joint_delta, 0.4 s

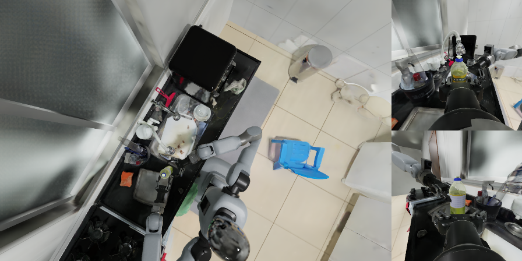R joints -67 29 6 133 48 -19 -12, 384 -23 275, 52 82 -25, 85 -53 0, 101. L joints 124 24 -65 -128 -82 -5 9, 388 -7 310, 33 -88 -35, -94 -35 0, 54. Camera 310 -274 1572, 4 -7 -100, -87 -50 0

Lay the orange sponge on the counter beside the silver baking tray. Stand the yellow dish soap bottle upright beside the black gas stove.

R347356625531575612509501 L481469509512509513537459
